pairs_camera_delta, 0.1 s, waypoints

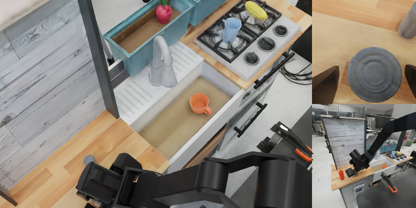R -134 211 807, -50 18 85, 48 -76 44, 63. Camera 966, 0 -50 -86

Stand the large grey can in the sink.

position x=+0 y=+0 z=+0 rotation rx=+0.2 ry=-0.2 rz=-0.1 grip=+1
